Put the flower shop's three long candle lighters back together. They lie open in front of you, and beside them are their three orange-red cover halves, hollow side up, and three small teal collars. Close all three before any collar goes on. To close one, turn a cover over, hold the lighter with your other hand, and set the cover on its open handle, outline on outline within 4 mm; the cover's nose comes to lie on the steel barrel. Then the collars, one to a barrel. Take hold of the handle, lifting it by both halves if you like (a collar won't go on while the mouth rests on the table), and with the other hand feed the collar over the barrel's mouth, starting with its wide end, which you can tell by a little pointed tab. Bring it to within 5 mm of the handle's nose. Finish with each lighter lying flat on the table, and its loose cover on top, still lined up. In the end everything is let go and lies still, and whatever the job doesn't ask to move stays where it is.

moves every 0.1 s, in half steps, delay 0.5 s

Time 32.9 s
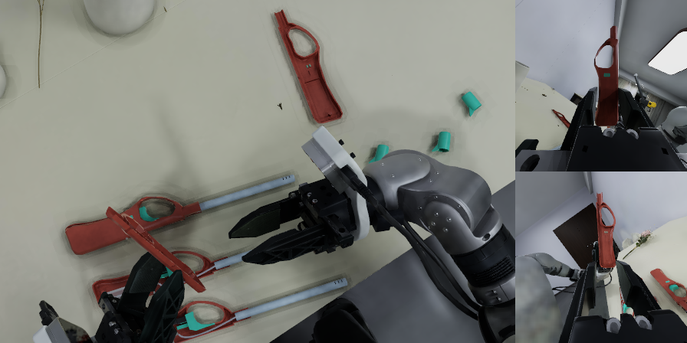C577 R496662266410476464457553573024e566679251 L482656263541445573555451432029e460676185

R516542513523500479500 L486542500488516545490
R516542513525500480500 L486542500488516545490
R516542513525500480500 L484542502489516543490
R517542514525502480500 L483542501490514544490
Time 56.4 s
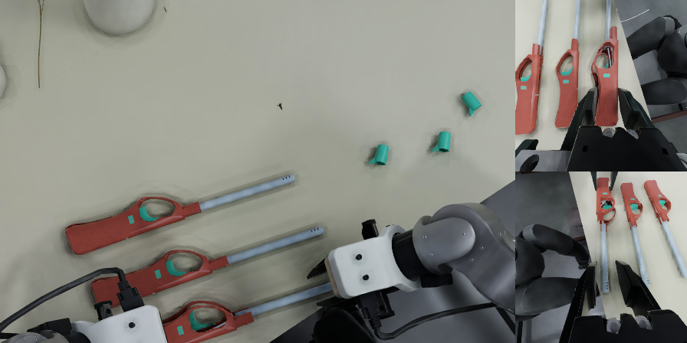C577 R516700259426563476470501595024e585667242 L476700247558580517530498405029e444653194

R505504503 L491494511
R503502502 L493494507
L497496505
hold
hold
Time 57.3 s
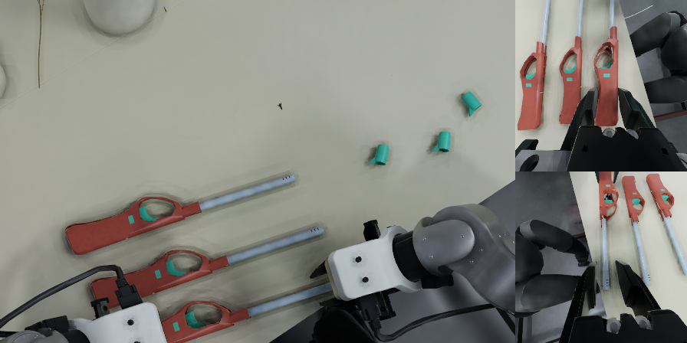C577 R516701259427565477470500595024e585667242 L475699248556581518531500405029e444652194

R500516500 L502506501
R500522500 L503508499
R500520500 L504508498
R500516500 L504508498
R498514499 L504510498
R498510499 L504510498
R498504499 L504510498
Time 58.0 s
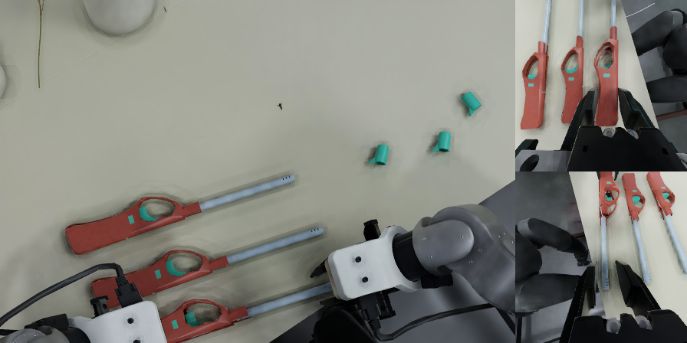C577 R517702259428565478470500596024e585667242 L475699248555581519531501405029e444652195

L504510498
L505510496
R498500499499500502482 L503510495
R497500501499500502482 L505510496
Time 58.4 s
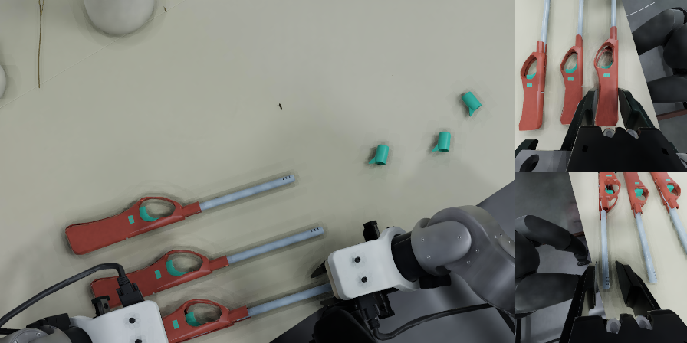C577 R517705260428566478471500596024e585668241 L475700248555582519531501405029e444653195

R498500499499500502492 L504510498
L504508498
L504508498
L504508498
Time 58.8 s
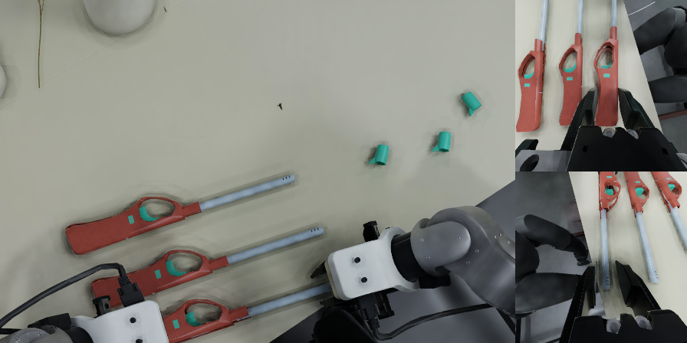C577 R517705260428565478470500596019e585668241 L475701248555582519531501405029e444653195

L505508496
L503506495
L503504495
L505504496
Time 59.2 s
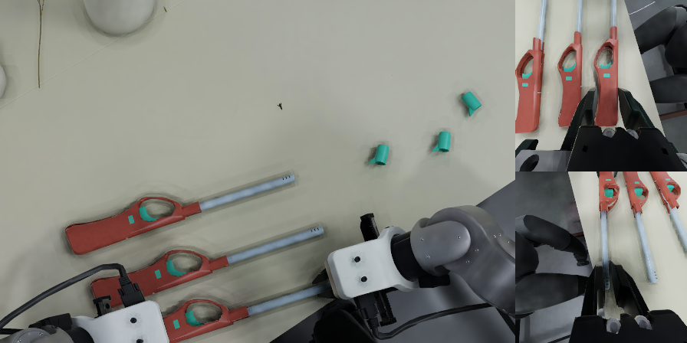C577 R517705260427565478471500596008e585668241 L475702248555582519531501405029e444654195

L502504497
L502504497
hold
hold
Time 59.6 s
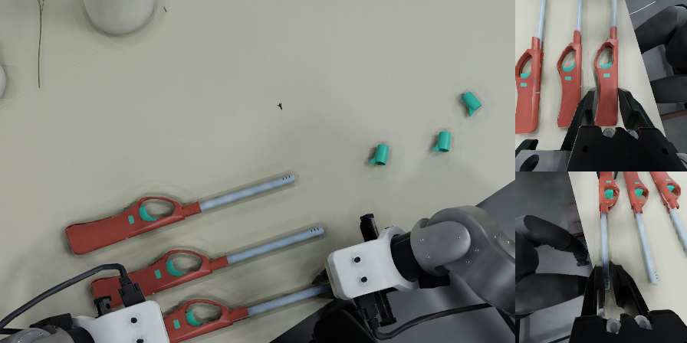C577 R517705260427565478470500596008e585668241 L475702248555582519531501405029e445654195

hold
hold
L502500501499500502515
L500500500499500502515
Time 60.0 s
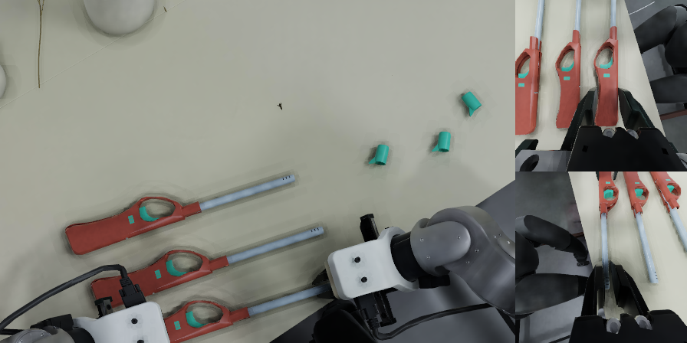C577 R517705260427565478470500596008e585668241 L475703248555582518531501405029e445654195

R500500500500500500516 L500498500499500502512
R500498500500500500516
R500498500500502500511
hold
R499490502
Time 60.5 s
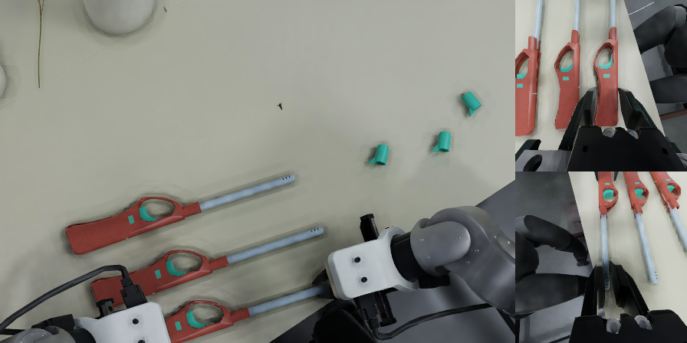C577 R517705260427565478470500596008e585668241 L476703248555582518530500405036e445654195

R499484502
R498468503503498499500 L498498499501500498500
R498456506504496498500
R498458513512488493500
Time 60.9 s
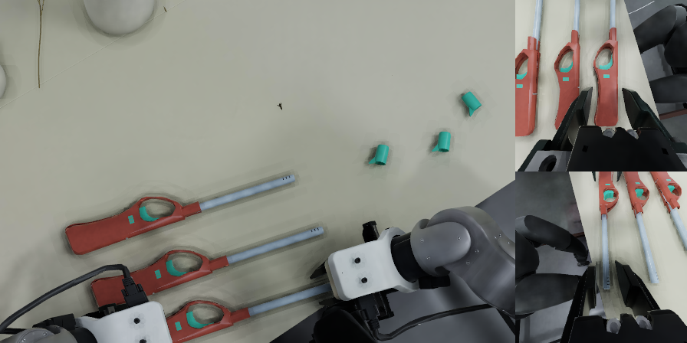C577 R517705259427565478471500596023e585668241 L476703248555582518530500405043e445654195

R496466521518482488500 L498500499501500496500
R496478528524476482500
R498488532526474479500
R503496535528472475500
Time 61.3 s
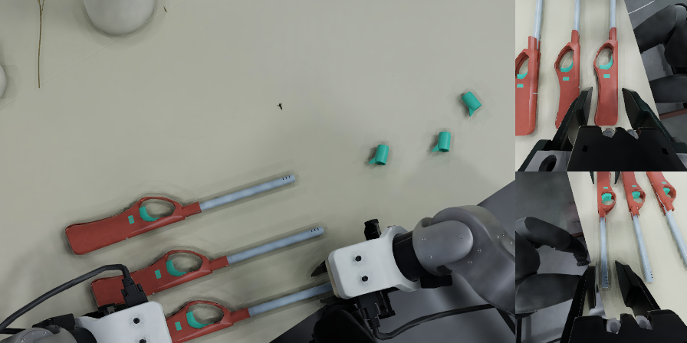C577 R517702260428566479471500596023e585667242 L476703248555582518530501405043e445654195

R507498540529472474500 L500500500501500496500
R510500543526472474500
R513502546526472474500 L497500501
R517502551526470474500 L500498500502500497500
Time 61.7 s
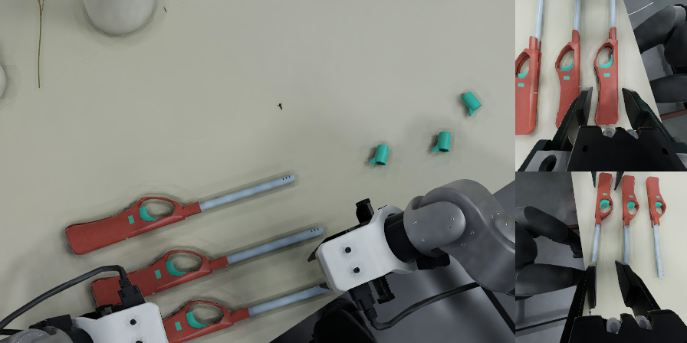C577 R516696264436573478460491591023e584663251 L475703248556581518530501405043e445654195

R520502554526468474500
R527504558522466476500
R532504564522464476500 L497500501499500497500
R542506571519462479500 L497500501501498496500
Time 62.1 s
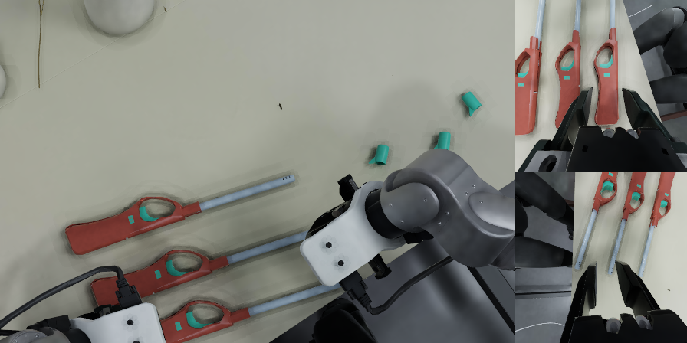C577 R516695270449584481444485582023e580658260 L475703248557580518530500405043e445654195

R549508575516460482500e488466518
R538506556512472489500e493468514
R538506544506478494500
R532508535501482498500
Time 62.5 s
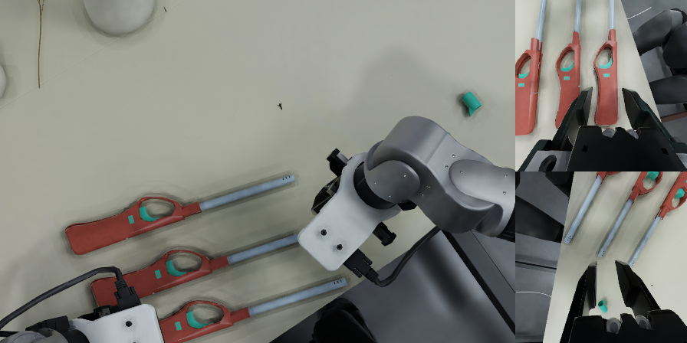C577 R520696279467593485425484564023e576653266 L475702248558579519530501405043e445654194

R532502542503482499500
R525500538504484501500
R523498534504486501500 L498500499501500498500
R515496524503492502500e492484509
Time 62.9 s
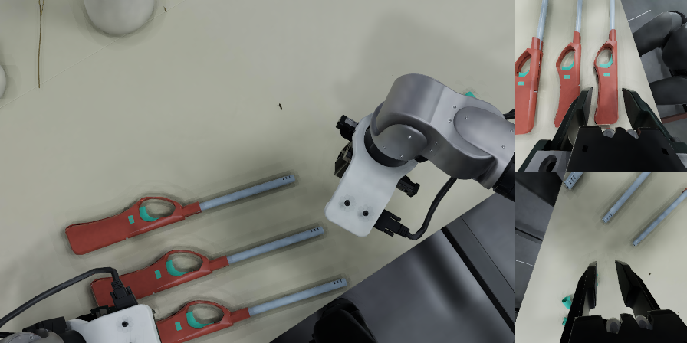C577 R527698289480597488412488546023e574649269 L475702248559578519531500405043e445655194

R512496522503494502500e492482509
R512496518501496503500
R511498517501496503500
R508496517501496503500
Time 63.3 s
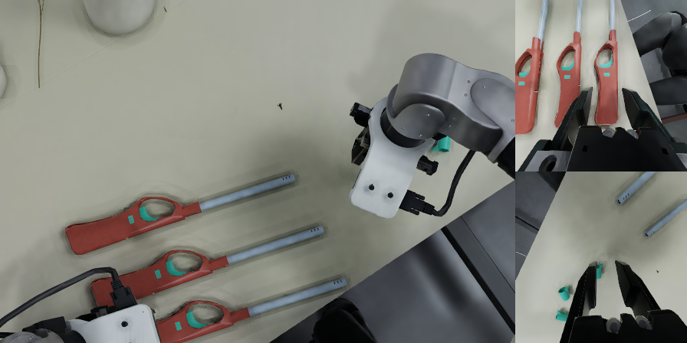C577 R532700294482597485408488537023e573649270 L475702248559578519531500405043e445655194

R507494519502496504500
R509494520502496504500
R506492516
R501492513e494488506
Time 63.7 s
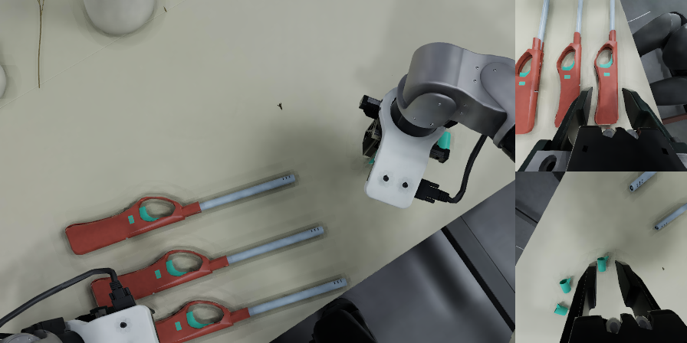C577 R535700296484597485406489532023e572647271 L475702248560578520531501405043e445655194

R500490512e497486505
R498490511
R497492508
R496490509
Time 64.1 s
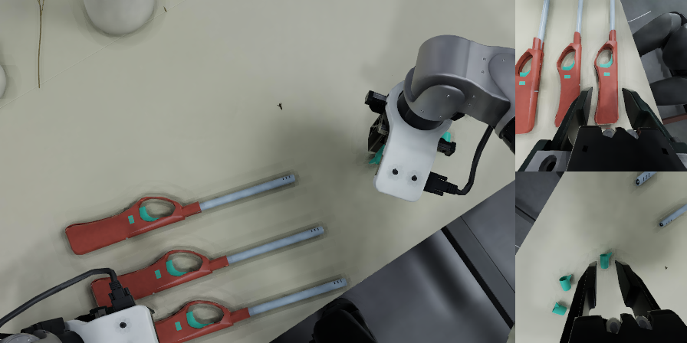C577 R537701298483597483405488530023e570648272 L475702248560578520531501405043e445655194

R496490509
R496492507
R498496503
hold
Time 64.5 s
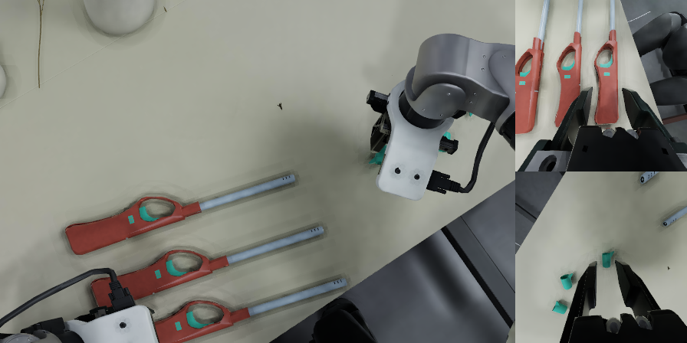C577 R537701298484597483405489528023e570647272 L475702248560578520531501405043e445655194

hold
hold
R500504500 L500502500
R500510500 L502506501
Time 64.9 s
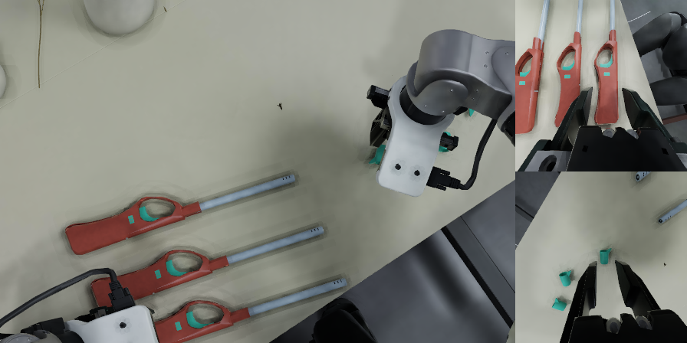C577 R537700299483597484405488529023e570647272 L475702248560578520531501405043e445655194

R499522502500498500500 L502510501
R500532500 L504516501
R501532498499494497500 L504516501501502498500
R506524499 L503514499
R506516499 L502508501
R504508498 L503504499
R502504497 L503502499
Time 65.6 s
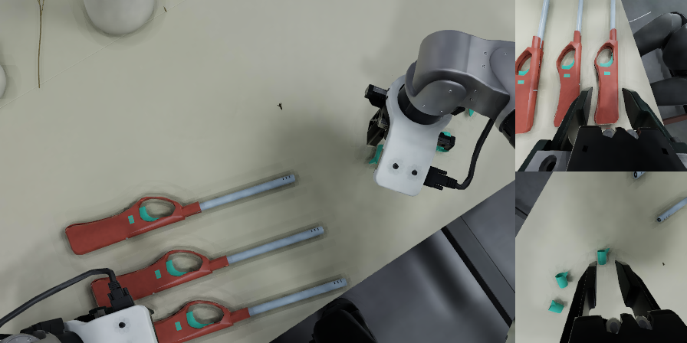C577 R536701299481597485405486529023e569647272 L474703248560578520531500405043e445655194

R502504497
R504504498
R504504498
R504502498498500499482 L503500499499500502474
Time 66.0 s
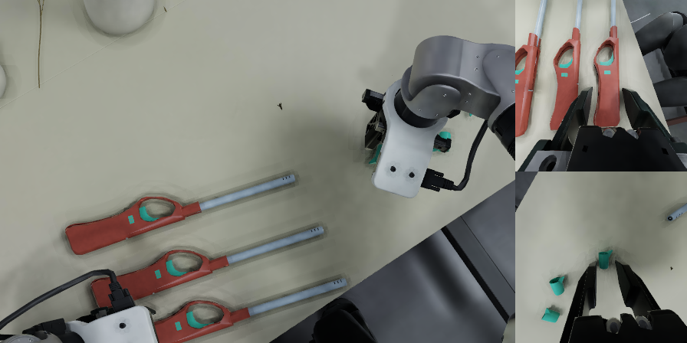C577 R536705300481597484405486528023e568649273 L475704248561577520531500405043e445656194

R501502498498500499482 L502500501500500500474
R501500498498500499492 L502500501500500500484
R500500500500500500493 L499500502500500500488
R498492499500500500493 L499496502500500500488
R499482497499500502493 L499492502500500500488
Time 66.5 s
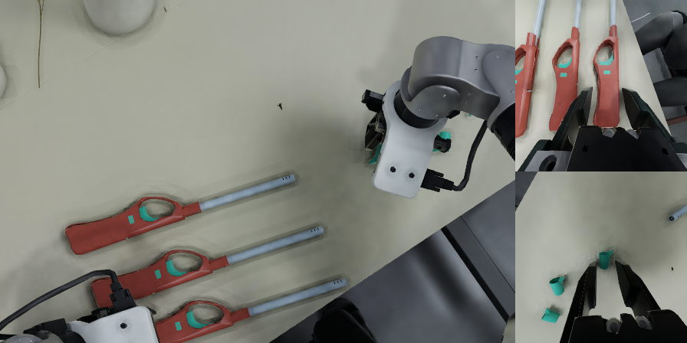C577 R536705300482597484405487528019e568649273 L475705248561577520531500405038e445656194

R497468491493508500490 L500484500
R492458483488516500490 L500476500
R488462471481528500490e520468494 L500472500
R484470459477534502490e523468491 L502472501
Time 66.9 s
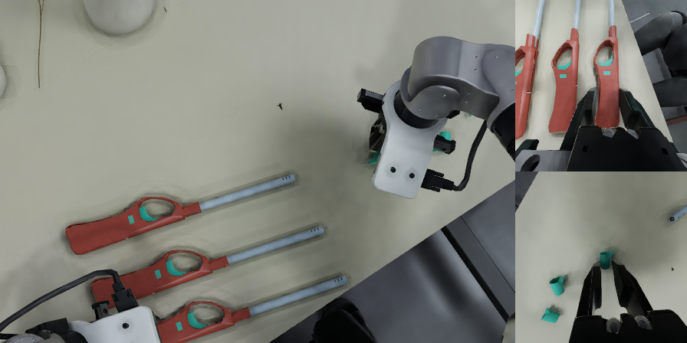C577 R536705299482597484405487527013e568649273 L475705248561577520530500405030e445656194

R486482452471538500490 L500478500
R482490447470538502490 L500484500
R486494452469540499490 L499490502500494500490
R487494454472540499490 L501492503500490500490
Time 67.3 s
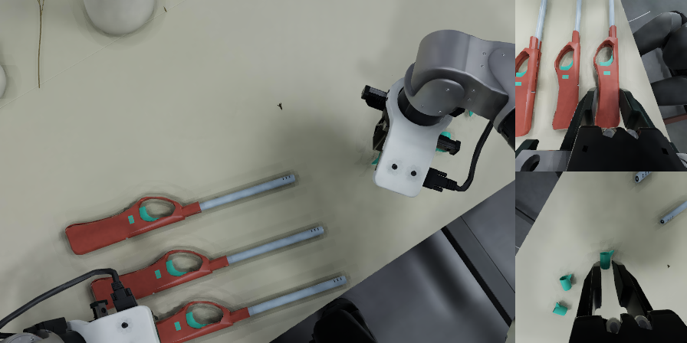C577 R537700298483597481406490534013e570647272 L475703248560578519530501405030e445655194

R485498454471540500490 L501494503501484498490
R486502455471540500490 L501496503501480498490
R486508455471540500490 L499496502501482498490
R486510455472540499490 L501494503501488498490
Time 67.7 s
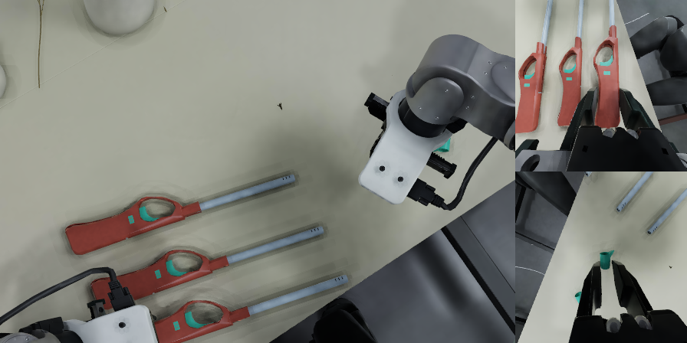C577 R535697291478593472414496551013e573643271 L475700248560577519530500405030e445654194

R488514456473538497490 L500496500501494498490
R487516461475534498490
R491514470481528500490
R491510477487522498490 L500496500
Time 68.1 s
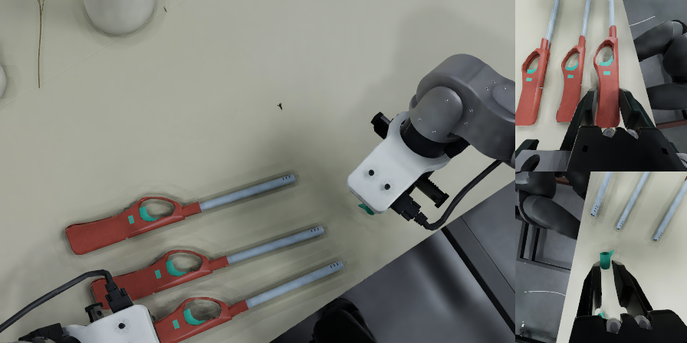C577 R533697282470587461431509572013e576641269 L475700248558578525538500408030e444653192

R491508480488516500490
R492508483491512499490
R492508483491510499490
R491506485493508500490
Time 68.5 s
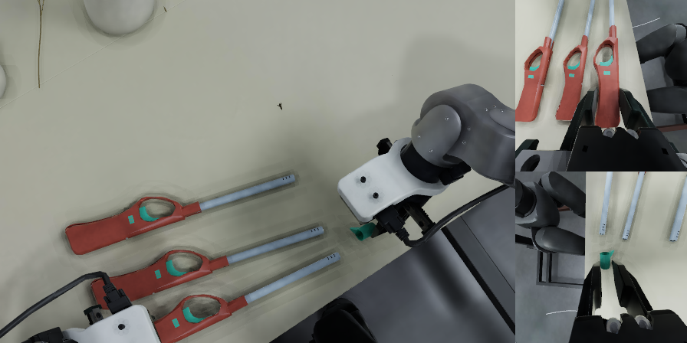C577 R531700276463582456446520582013e577641268 L475700248557577527542501409030e444653191

R490506486496506499490
R489504488496504499490
R491502492
R495500497
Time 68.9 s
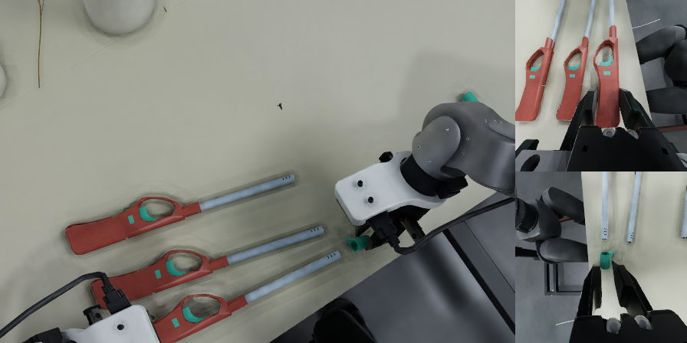C577 R529702272458579454456527586013e578642267 L475699248558577527542501409030e444653191

hold
hold
hold
hold
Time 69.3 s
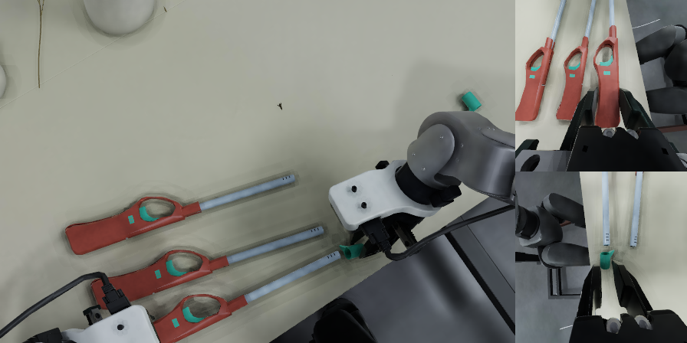C577 R528703270457578454459529587013e578642267 L475699248558577527542501409030e444652191

R496500499499498497490
R494500501499494494490
R491500499499494494490
R495504497
R495504497
R492502495
R492498497
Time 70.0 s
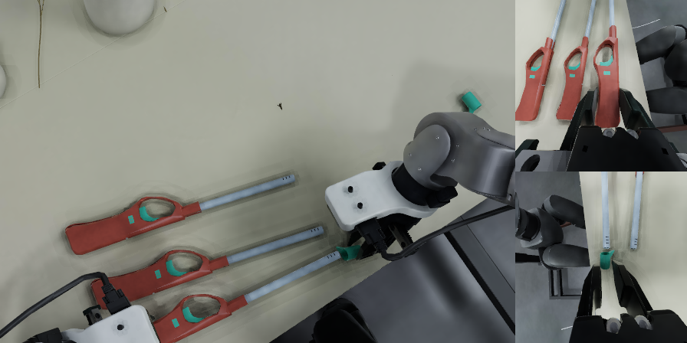C577 R527703270457577453460530586013e578643267 L475699248558577527542501409029e444652191

R491496499
R491492499
R491488499
R491486499
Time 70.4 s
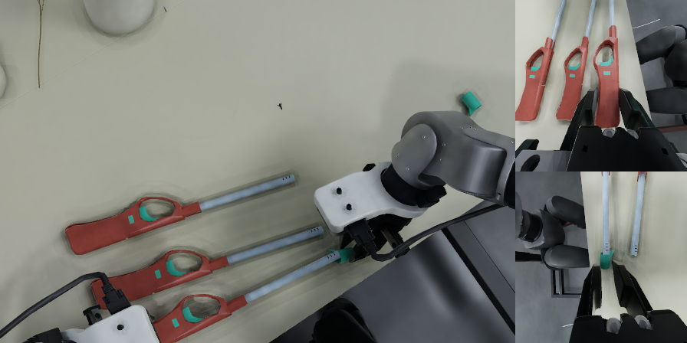C577 R525702269460577451459532585013e576644269 L475699248557577527542501409029e444652191

R489484498502496501490
R488484500507494490490
R488486497513488477490
R487494494515484469490
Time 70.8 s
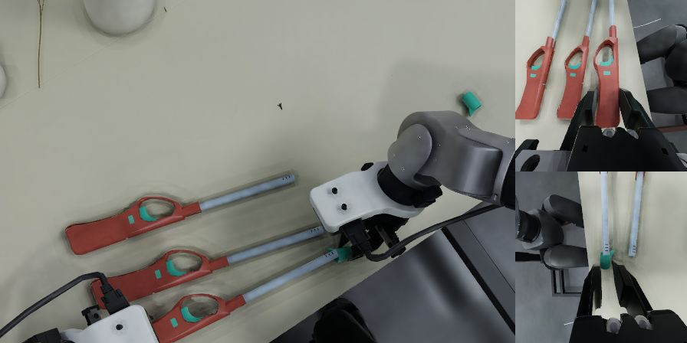C577 R525702269461579452460532586013e575644269 L475699248557577527542501409029e444652191

R489500488516482465490 L504498501
R488502485516482465490 L508498503
R488502485517482463490 L511496502
R489500488510486478490 L514496504502506497490
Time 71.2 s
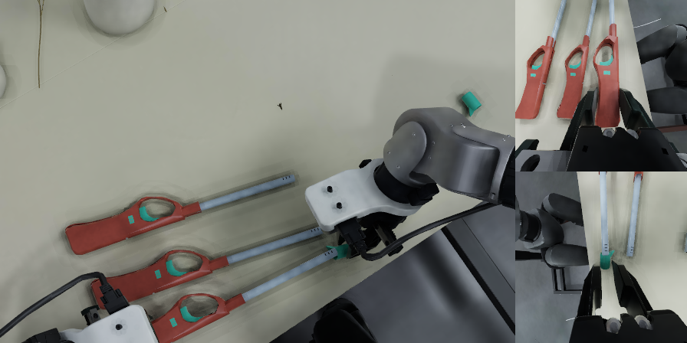C577 R524700270465582454461532586013e574643270 L474699248557578528543501410030e444652191

R492500490504492491490 L517494504503506495490
R491498492499494502490 L518494505503506495490
R487496494499492504490 L516492505505506496490
R486496496500492507490 L516492505505506496490
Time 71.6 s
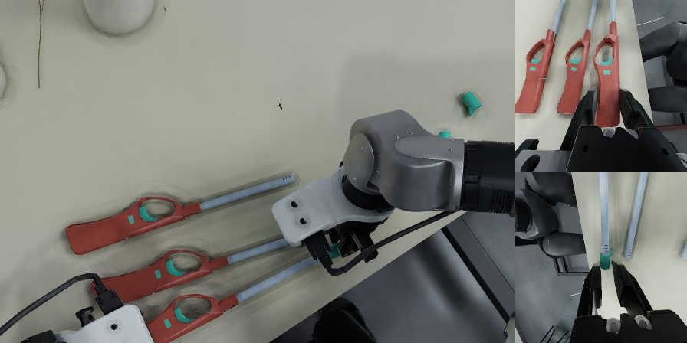C577 R523700270485591461461531587013e567643274 L473700248555579527544500410030e444652191

R486496496500492507490 L516492505505506496490
R486496496500492507490 L516492505505506496490
R486496496500492507490 L516492505505506496490
R486496496501492506490 L516492505505506496490
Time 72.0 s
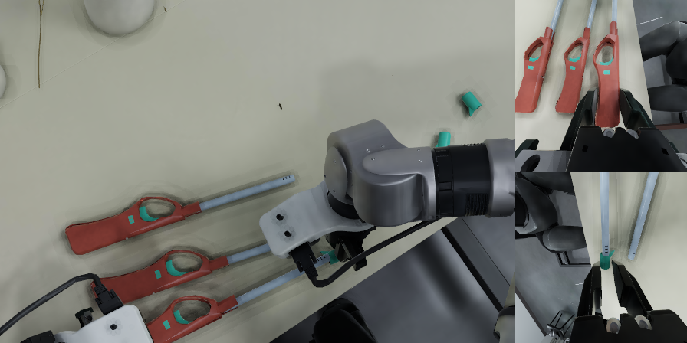C577 R523700269497593464463532587013e562643276 L473700247555579527545499410030e444652191

R488498497498494511490 L516492505505506496490
R492498497496498514490 L516492505505506496490
R497496501490502527490 L516494505505506496490
R501494503488506533490 L513494506504504498490
R493492503490504530490 L507496504
R494494506494504524490
R496494507493504526490
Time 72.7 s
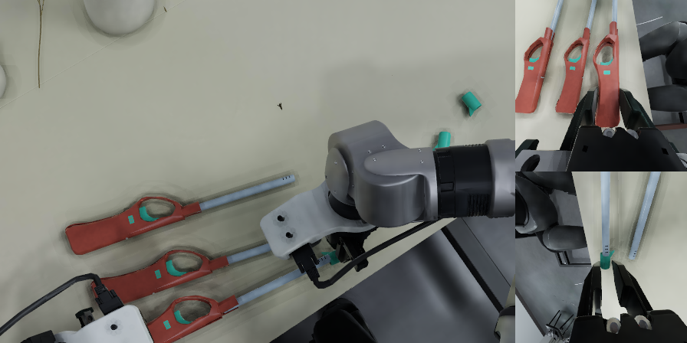C577 R524701269496593464462532587013e563643276 L473700247555579527544499410030e444652191

R501494506491506528490
R502494508494506520490 L497502498
R501494510494506520490 L496502499
R503496509493508522490 L496502499
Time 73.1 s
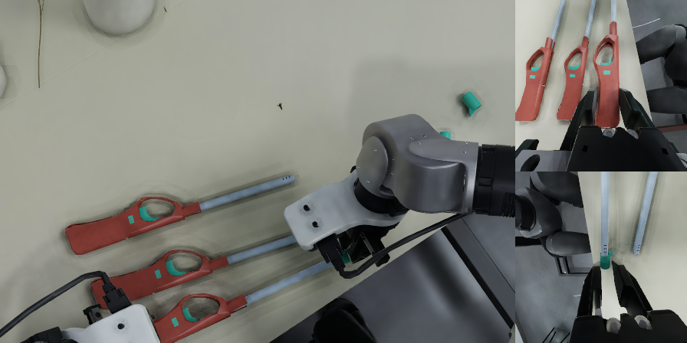C577 R526701269483589458462533586013e570643272 L475699248557577527542501409030e444653191

R506498509496506517490 L494502498
R498496506501502510490 L496502499
R496496507
R499498504
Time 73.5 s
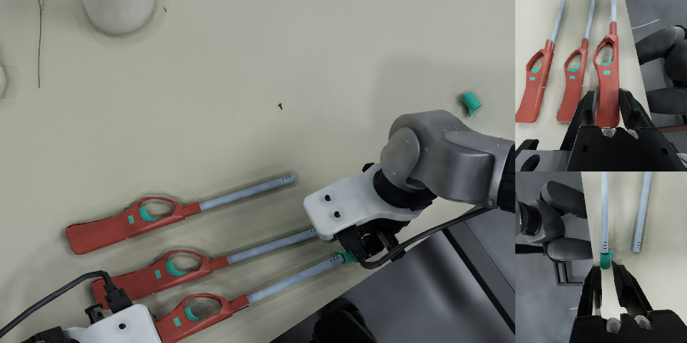C577 R527700269470584454460533586013e575642270 L476699248558577527541501409030e444653191

R499498504
R499498504
hold
hold
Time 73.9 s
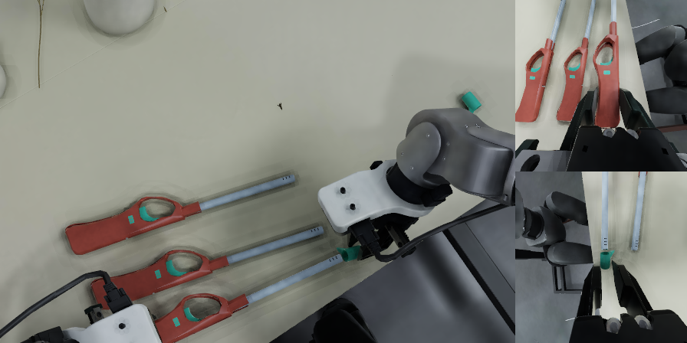C577 R527700269463580453460532586013e577641268 L475699248558577527542501409029e444653191

R502502501499500497490
R503504499498500496490
R504506498497500493490
R508508495495498492490
R502506494496498495490
R496506495
R493504493
R490502493
R493500496
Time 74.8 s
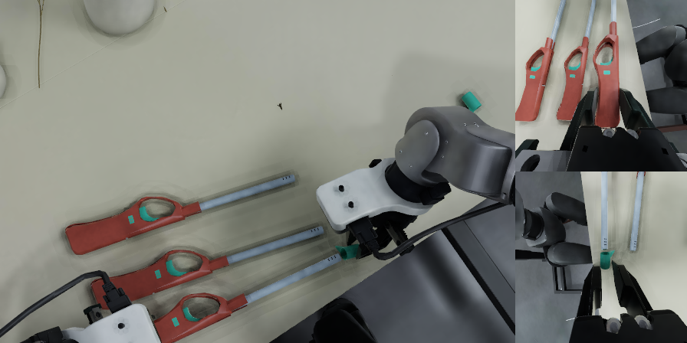C577 R527700270463580452460533586013e576642268 L475699248557577527542500409029e444653191

R493496496
R497494498
R495492497
R495490497501498498490
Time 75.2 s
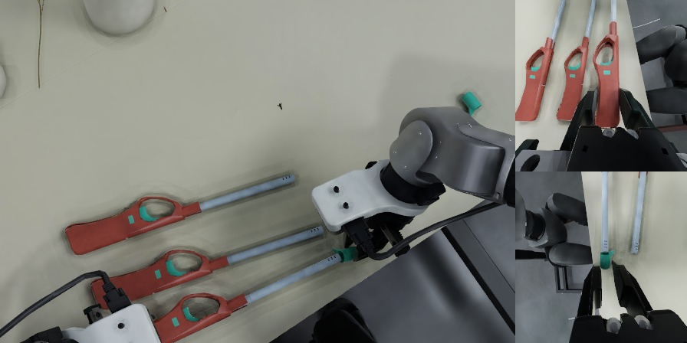C577 R526700269464580451461534585013e576643269 L475699248557577527542500409029e444653191

R495490497502498497490
R495492497507494486490
R495494497510490473490
R496500495515488462490
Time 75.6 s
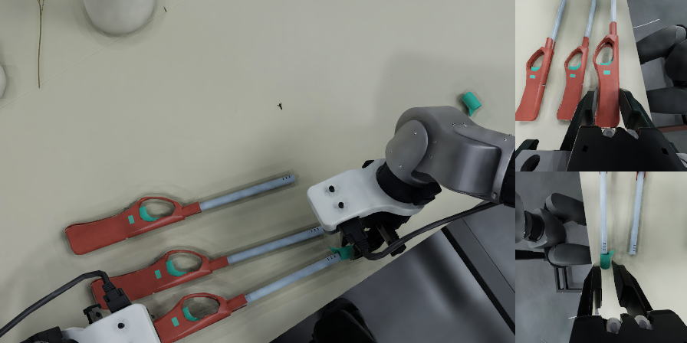C577 R525700269465580452461534586013e575642269 L475699248557577527542501409029e444653191

R500506493516488458490
R501508491517488456490
R501510491518488457490
R506510494512492470490
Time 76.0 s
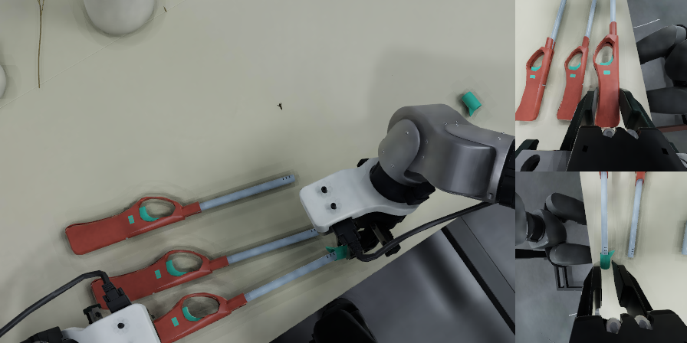C577 R524698269469583453461533586013e573642271 L475699248557577527542501409029e444653191

R510508499506498483490
R511504502503500492490
hold
hold
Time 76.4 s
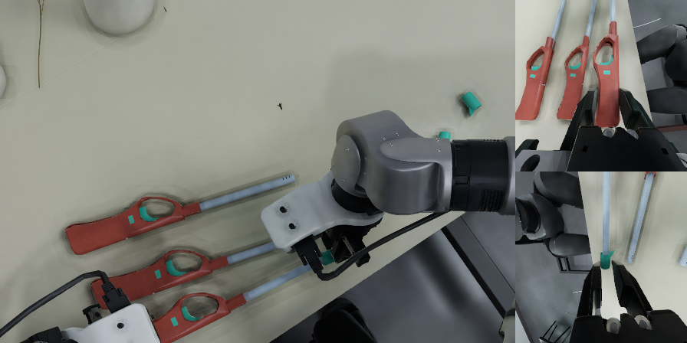C577 R521697268488590459460534585013e565642275 L475699248557578527542501409029e444652191

hold
hold
hold
hold
